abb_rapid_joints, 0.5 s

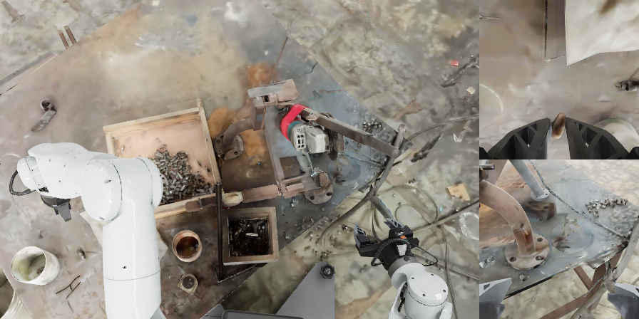R joints -119 -80 125 -135 -1 49 49, 350 -297 166, 77 25 -59, 28 -96 -4, 79. L joints -25 -82 138 -86 -110 -18 -38, 317 543 128, -12 20 -97, -81 -59 -2, 10. Camera 64 46 1267, 37 2 -93, 11 -99 2
T_ROB_R: MoveAbsJ [-119.0,-79.5,124.6,-134.6,-0.7,49.3,49.4], vmax, fine, tool0;
T_ROB_R: g_MoveTo 78.8;
T_ROB_L: MoveAbsJ [-24.6,-82.2,138.0,-86.3,-110.3,-17.9,-38.2], vmax, fine, tool0;
T_ROB_L: g_MoveTo 9.7;

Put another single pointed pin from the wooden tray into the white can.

T_ROB_L: MoveAbsJ [-27.3,-65.5,155.2,-92.5,-126.2,-28.1,-47.9], vmax, fine, tool0;
T_ROB_L: g_MoveTo 0.0;
